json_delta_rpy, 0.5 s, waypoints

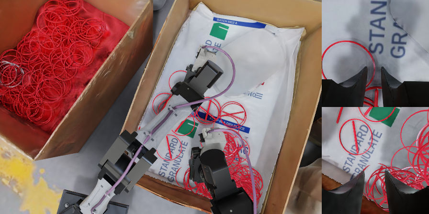R 236 -50 277, 47 34 -82, 31 -93 -20, 31. L 493 2 179, 57 -3 -82, -9 -100 -2, 22. Camera 231 57 1097, 17 4 -98, 23 -97 0

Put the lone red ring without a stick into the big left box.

{"right": {"position": {"x": -0.1, "y": -0.1, "z": -0.1}, "rotation": {"roll": -0.1, "pitch": 0.0, "yaw": -0.1}, "grip": 0.34}, "left": {"position": {"x": -3.6, "y": 1.9, "z": -24.5}, "rotation": {"roll": 0.3, "pitch": 1.3, "yaw": 0.0}, "grip": 0.27}}
